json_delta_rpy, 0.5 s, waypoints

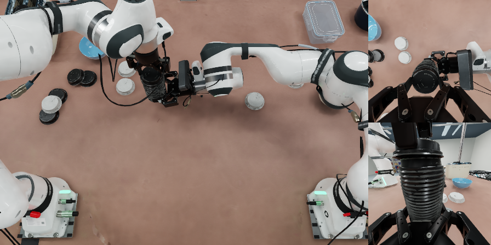R 409 151 80, -1 97 -26, 100 1 -1, 84. L 408 143 210, -1 0 -100, -16 -99 0, 77. Camera -97 15 1034, 36 1 -93, 0 -100 -1

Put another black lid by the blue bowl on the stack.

{"right": {"position": {"x": -0.1, "y": -0.1, "z": -0.1}, "rotation": {"roll": 0.1, "pitch": -0.2, "yaw": 0.1}, "grip": 0.82}, "left": {"position": {"x": 2.8, "y": -1.0, "z": -12.3}, "rotation": {"roll": -0.4, "pitch": -0.4, "yaw": -0.1}, "grip": 0.41}}
